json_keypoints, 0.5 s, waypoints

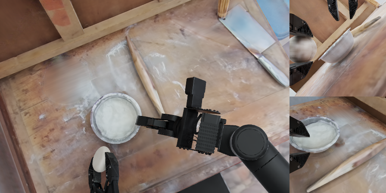R 330 -59 85, 43 46 -78, -39 -68 -62, 34. L 286 89 87, 93 -31 -19, 9 71 -70, 53. Camera 188 5 1090, 21 -9 -97, -39 -92 0
{"right": {"points": [278.8, -114.7, 178.0, 341.0, -41.2, 101.5, 319.8, -77.6, 68.2]}, "left": {"points": [174.6, 125.7, 110.0, 289.8, 115.0, 61.5, 283.1, 62.7, 112.5]}}

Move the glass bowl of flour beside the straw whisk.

{"right": {"points": [277.0, -120.0, 176.2, 337.5, -48.0, 97.4, 316.7, -83.8, 65.8]}, "left": {"points": [173.3, 123.9, 109.7, 287.5, 104.9, 68.4, 282.3, 67.3, 105.4]}}
